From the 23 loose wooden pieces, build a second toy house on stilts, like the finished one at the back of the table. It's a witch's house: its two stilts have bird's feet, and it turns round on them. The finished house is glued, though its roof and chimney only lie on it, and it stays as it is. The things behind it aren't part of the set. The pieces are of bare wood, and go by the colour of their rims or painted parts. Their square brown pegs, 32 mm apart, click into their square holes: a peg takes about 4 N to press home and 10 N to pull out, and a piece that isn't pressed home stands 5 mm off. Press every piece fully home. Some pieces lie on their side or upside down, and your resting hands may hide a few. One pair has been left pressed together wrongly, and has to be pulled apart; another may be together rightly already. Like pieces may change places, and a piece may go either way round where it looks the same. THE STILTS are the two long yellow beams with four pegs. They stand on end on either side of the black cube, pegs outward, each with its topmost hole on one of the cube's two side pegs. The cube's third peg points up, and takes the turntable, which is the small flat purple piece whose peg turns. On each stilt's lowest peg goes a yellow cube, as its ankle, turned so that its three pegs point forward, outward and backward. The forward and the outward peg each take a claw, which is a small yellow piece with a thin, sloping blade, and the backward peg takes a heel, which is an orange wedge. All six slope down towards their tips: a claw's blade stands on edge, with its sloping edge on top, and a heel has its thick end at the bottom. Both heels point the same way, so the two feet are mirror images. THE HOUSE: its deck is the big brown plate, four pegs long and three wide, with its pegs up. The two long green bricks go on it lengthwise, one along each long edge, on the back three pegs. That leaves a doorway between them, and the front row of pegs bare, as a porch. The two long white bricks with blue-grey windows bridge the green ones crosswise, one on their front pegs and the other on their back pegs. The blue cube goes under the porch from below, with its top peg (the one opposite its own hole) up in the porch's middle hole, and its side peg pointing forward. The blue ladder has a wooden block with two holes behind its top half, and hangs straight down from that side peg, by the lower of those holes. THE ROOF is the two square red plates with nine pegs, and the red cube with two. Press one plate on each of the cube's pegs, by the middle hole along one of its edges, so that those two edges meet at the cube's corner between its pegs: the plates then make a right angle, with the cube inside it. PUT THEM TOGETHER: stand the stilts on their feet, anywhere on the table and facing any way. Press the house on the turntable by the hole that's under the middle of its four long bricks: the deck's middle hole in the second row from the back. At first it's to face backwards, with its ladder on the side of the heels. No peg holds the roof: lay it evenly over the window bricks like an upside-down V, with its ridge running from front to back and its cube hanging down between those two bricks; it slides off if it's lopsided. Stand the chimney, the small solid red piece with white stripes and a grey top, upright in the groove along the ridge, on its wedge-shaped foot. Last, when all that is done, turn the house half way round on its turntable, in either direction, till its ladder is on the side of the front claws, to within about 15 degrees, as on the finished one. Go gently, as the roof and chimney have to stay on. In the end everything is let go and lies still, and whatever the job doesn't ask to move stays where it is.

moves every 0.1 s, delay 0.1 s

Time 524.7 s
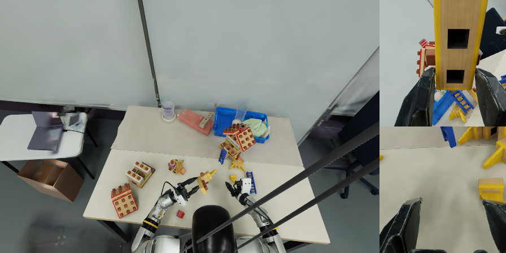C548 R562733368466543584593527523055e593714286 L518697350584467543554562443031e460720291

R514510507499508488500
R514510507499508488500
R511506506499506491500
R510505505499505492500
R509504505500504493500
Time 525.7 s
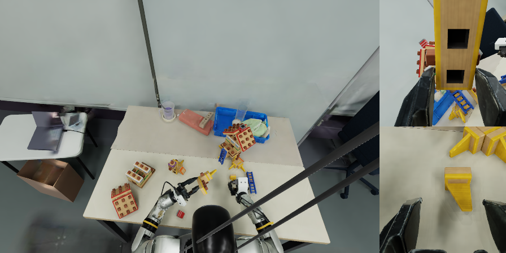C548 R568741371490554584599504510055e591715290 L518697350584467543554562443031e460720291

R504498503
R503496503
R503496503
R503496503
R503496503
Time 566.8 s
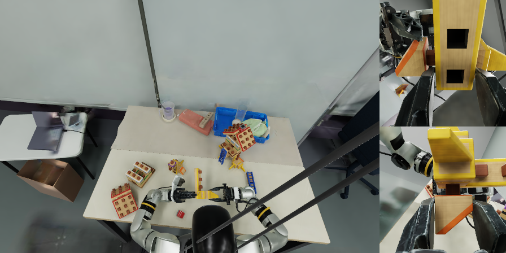C548 R528704337401491491494468595031e595704302 L516701336588455488454418466031e458712306

R499493498507500506490 L504513502499498507490
R499492498507500501490 L504514502499498507490
R498491497505500500490 L505515502498498507490
R497490497503500502490 L504514502498498507490
R498493498501500502490 L504511502499498506490
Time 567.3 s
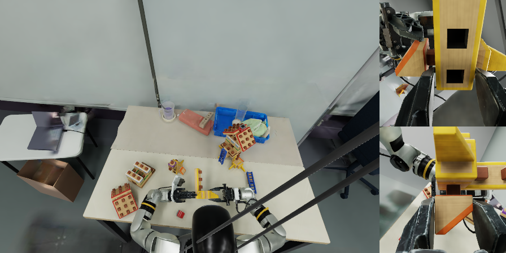C548 R528704337401489491496465593031e594706302 L516701336589455488454418466031e458712306

R500497499501501501490 L503509501500499505490
R501500500500501500490 L503506500500499504490
R502502500500501499490 L502504500501500502490
R502503501499501499490 L502501499
R503505502498502498490 L501498499501500500490
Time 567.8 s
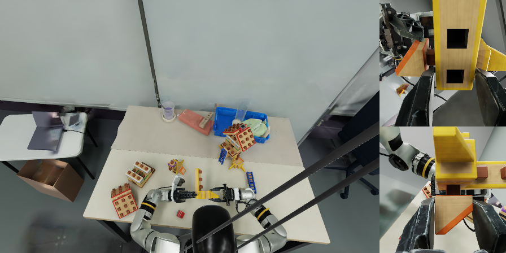C548 R528704337401490492496465594031e594706302 L517701336589456488455418465031e458712306

R503505502498502498490 L501497499
R502504502 L500498499
R502504501 L499498499
R502504501 L499498499
R501503501 L499498499
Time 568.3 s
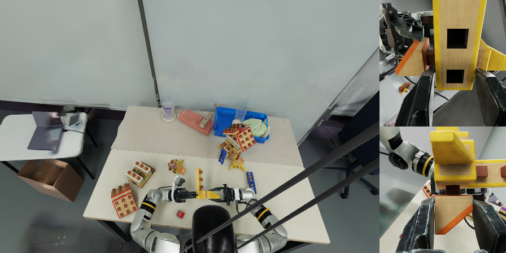C548 R528704337401490493497466594031e594705301 L517701336590457488456417465031e458711306

R501503501 L499498499
R501503501 L499497499
R501503501 L499497500
R501502501 L499497500
R501502501 L499497500
R501502501 L499497500
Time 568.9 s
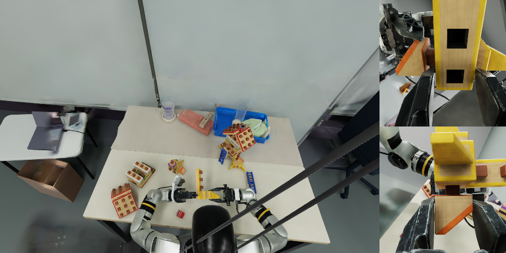C548 R528704337401490494497466594031e595705301 L517702336590458488456417465031e458712306

R501502501 L499498500
R500502501 L500498499
L500498500
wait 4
R501502500500499501490
R501503501501498502490
R502504502500498502490 L500498499501501498490
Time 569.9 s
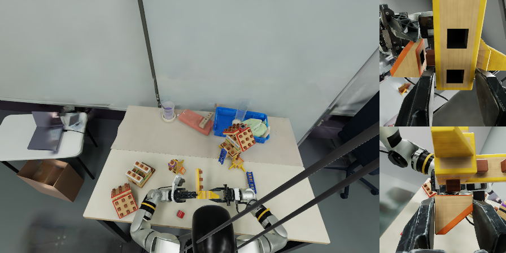C548 R529706337401491493497467594031e594706301 L517701336589457488456418465031e458712306

R502504502499500501490 L499496499501501497490
R502501501 L499497499
hold
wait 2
R500499500501499501490 L501504500500500502490
R500498500502498501490 L502507501500499504490
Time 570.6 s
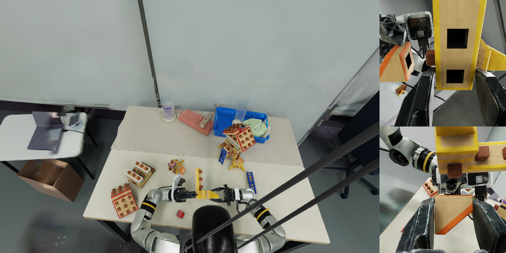C548 R529707338401490493497467594031e593707301 L517700336588454487453419465031e458712306

R500498501503498501490 L502510502500499505490
R498495500 L502509501499499505490
R497493499 L501506501499500503490
R497492498 L501504500
R498495499 L500503500
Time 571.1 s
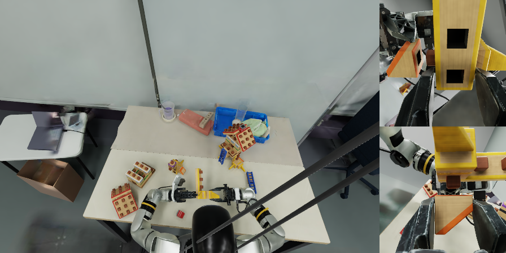C548 R529706338401490492496465594031e593707302 L517702336590457488456418464031e458712306

R499496500 L500503499
R499497500 L501503499
R499498500 L500502500
R499498500
R499498501
R500498501
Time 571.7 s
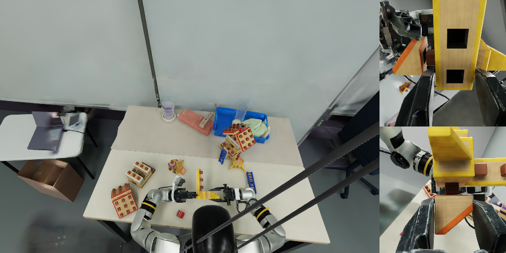C548 R529705337401490491495465594031e593706302 L517702336590458488456417465031e458712306

hold
hold
hold
R499500500500501502490
R499501499500501504490
R499502499500501503490
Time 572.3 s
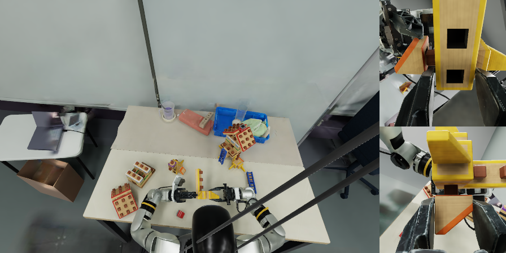C548 R529705337401488491496465594031e593707302 L517702336590458488456417465031e458711306

R500503500
R500503500
R500503500
R500502499
R499502499
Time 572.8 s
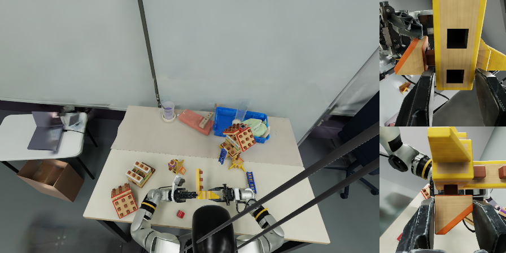C548 R528705338401486492497465594031e593708302 L517702336590458488456417465031e458711306

R499501498
R499500498
R498499497
R498498498
R498497498
R498497497
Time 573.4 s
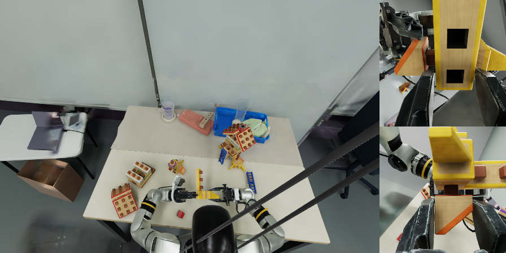C548 R528705337401487492497465594031e593707302 L517702336590458488456417465031e458711306

R498497497
R498497498
R498498498
R498498498
R498498498
R500500500500500500490
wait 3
R502503501
R503506502
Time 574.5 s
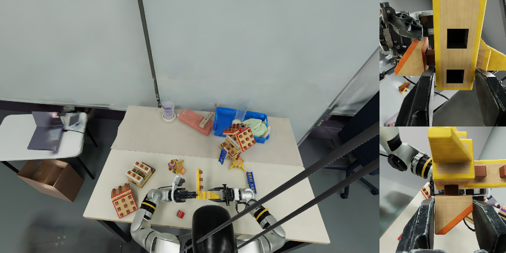C548 R528705337401488493498466594031e593707302 L517702336590458488456417465031e458711306

R504507503500499500490
R505508503
R505507504 L499498499
R503505503 L499498499
R502503502
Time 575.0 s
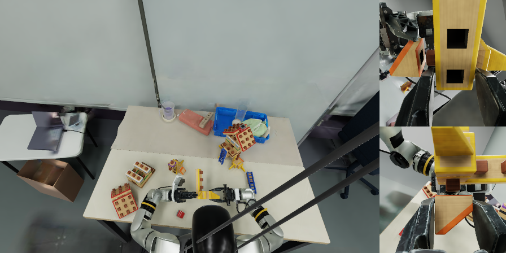C548 R529707338401487492496465594031e592708302 L517702336590459488457417465031e458711306

R501501502
R501501501
R501500501
R500499500
R499498499
R498497498
R499498499
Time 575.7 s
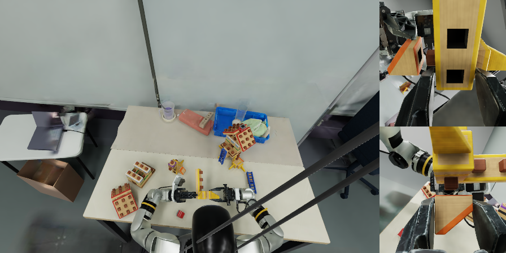C548 R529706338401487492497465594031e592708302 L517702336590458488457417465031e458711306

hold
hold
hold
R501500500499499499490
hold
R501498500
